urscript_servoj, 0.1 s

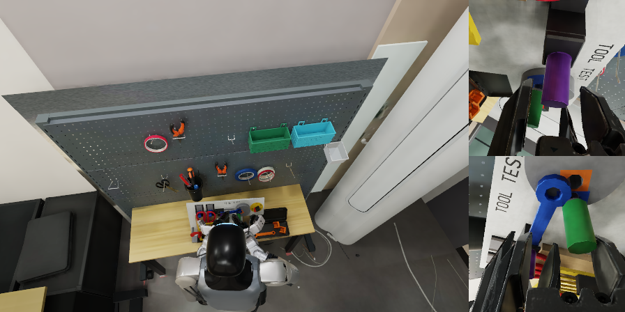R joints -14 -27 56 -22 97 -29 -32, 271 -11 189, 79 42 -45, -28 -41 -87, 46. L joints 7 2 -17 -24 -95 7 31, 283 25 197, 84 -42 -35, 38 -2 92, 40. Camera -149 -17 1328, 57 2 -82, 4 -100 0
servoj([-0.2451, -0.4765, 0.9708, -0.3857, 1.6854, -0.5068, -0.5579]) # right
rq_move(114) # right
servoj([0.1186, 0.0420, -0.2969, -0.4232, -1.6589, 0.1284, 0.5482]) # left
rq_move(134) # left

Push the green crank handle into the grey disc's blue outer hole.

servoj([-0.2339, -0.4854, 0.9497, -0.3723, 1.6777, -0.5120, -0.5674]) # right
rq_move(110) # right
servoj([0.1279, 0.0152, -0.3203, -0.3882, -1.6734, 0.0829, 0.4897]) # left
rq_move(132) # left
